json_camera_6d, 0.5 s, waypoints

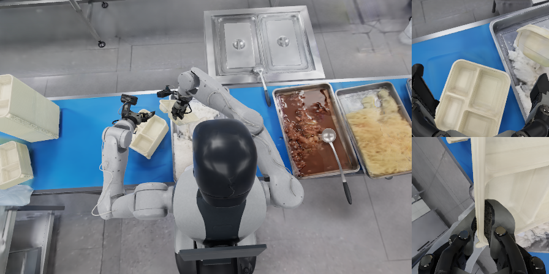R -155 -95 1100, -39 62 68, 55 -43 72, 4. L -323 -141 1097, 18 -58 79, 98 20 -8, 121. Camera 1302, -1 -30 -95
{"right": {"position": [-0.155, -0.095, 1.100], "rotation": [-0.737, -0.653, 0.177, 0.552, -0.429, 0.715], "gripper": 0.004}, "left": {"position": [-0.323, -0.141, 1.097], "rotation": [0.111, -0.790, -0.602, 0.977, 0.198, -0.080], "gripper": 0.121}}

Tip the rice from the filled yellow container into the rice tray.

{"right": {"position": [-0.122, -0.070, 1.149], "rotation": [-0.951, -0.310, -0.001, 0.286, -0.879, 0.381], "gripper": 0.000}, "left": {"position": [-0.322, -0.140, 1.097], "rotation": [0.111, -0.790, -0.602, 0.977, 0.198, -0.080], "gripper": 0.117}}
